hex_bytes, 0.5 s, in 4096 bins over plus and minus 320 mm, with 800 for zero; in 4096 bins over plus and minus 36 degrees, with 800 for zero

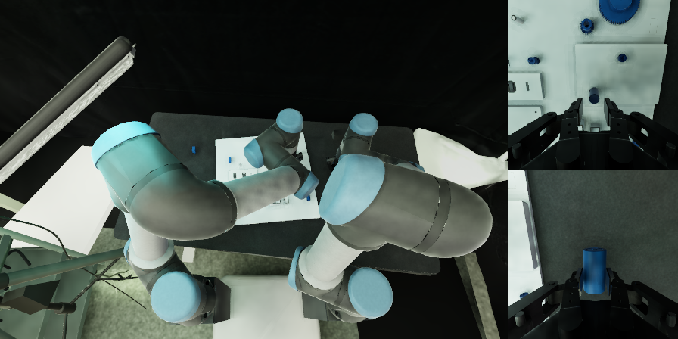R 311 945 484, 0 100 0, 100 0 6, 30. L 92 922 484, 0 100 -1, 100 0 8, 30. Camera 1001, -2 89 46, 100 2 0

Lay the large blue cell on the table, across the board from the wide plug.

800800874800800800FFD80C805873800800800A4E
